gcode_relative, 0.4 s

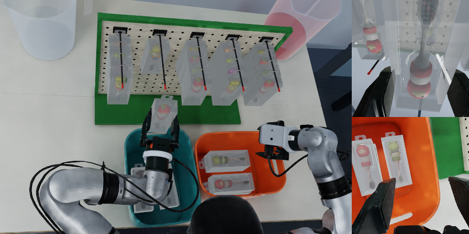R 285 -217 207, 29 36 -89, 96 -13 26, 60. L 319 57 282, 99 -14 8, 14 99 1, 49. Camera 8 211 978, 39 -24 -89, -7 -97 23

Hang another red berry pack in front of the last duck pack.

T1 G91 G1 X0.0 Y0.0 Z0.0 A0.0 B0.0 C0.0 S59.6
T2 G91 G1 X2.1 Y0.4 Z-0.2 A0.3 B-0.1 C0.2 S7.4
